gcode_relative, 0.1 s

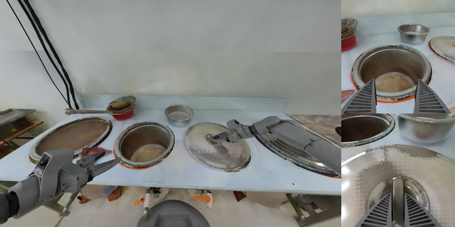R 554 -301 47, 37 59 -72, 85 -53 0, 22. L 306 302 196, 80 -30 -53, -35 -94 0, 84. Base. Camera 49 24 605, 84 0 -55, 1 -100 0

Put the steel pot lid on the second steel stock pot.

T1 G91 G1 X-0.2 Y0.3 Z2.2 A0.0 B0.0 C0.0 S0.0
T2 G91 G1 X0.0 Y0.0 Z0.0 A0.0 B0.0 C0.0 S86.3
